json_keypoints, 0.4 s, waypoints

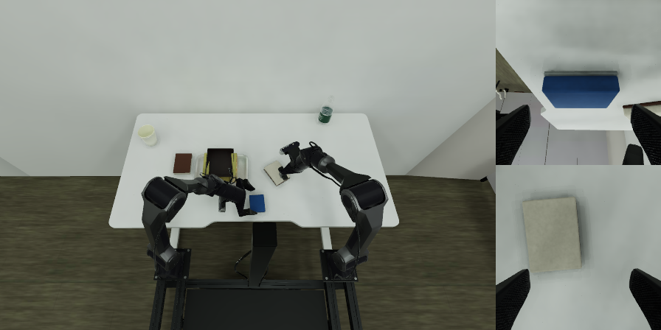R 364 -152 81, 25 13 -96, 47 -88 0, 99. L 235 13 46, 4 -67 -74, 100 8 -2, 99. Camera -161 32 1033, 50 0 -87, 1 -100 1
{"right": {"points": [333.5, -167.8, 196.1, 335.6, -99.6, 80.9, 391.5, -204.4, 81.1]}, "left": {"points": [229.9, 93.5, 134.7, 294.7, 18.0, 44.9, 175.8, 8.2, 46.7]}}

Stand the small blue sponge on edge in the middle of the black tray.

{"right": {"points": [333.4, -167.8, 196.0, 335.3, -99.4, 80.7, 391.7, -204.9, 81.0]}, "left": {"points": [228.0, 83.4, 108.9, 292.8, 8.4, 18.5, 173.4, -1.4, 20.5]}}
